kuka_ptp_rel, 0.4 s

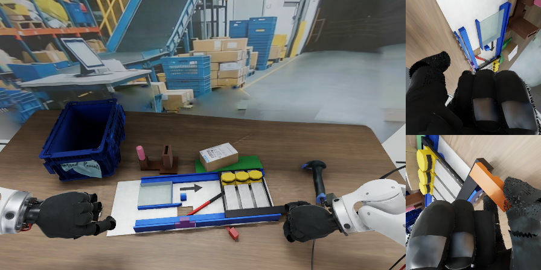R joints -56 -19 19 -91 -122 -15 -49, 348 -283 42, 25 -12 -96, -9 -99 9, 17, tips -9 -125 189, -8 -160 189, -19 -128 102, 4 -122 105, 16 -120 95. L joints 69 -6 -33 -102 90 -26 51, 316 237 151, 8 -24 -97, 30 -92 26, 35, tips -21 112 194, -22 161 198, -21 118 118, -1 113 120, 10 115 110. Camera 85 -14 684, 70 -1 -71, -2 -100 -1

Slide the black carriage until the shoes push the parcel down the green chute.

R: PTP_REL {A1 0.07, A2 0.49, A3 0.09, A4 1.73, A5 -0.30, A6 1.08, A7 -2.07}
R: GRIP(8.6)
L: GRIP(37.5)
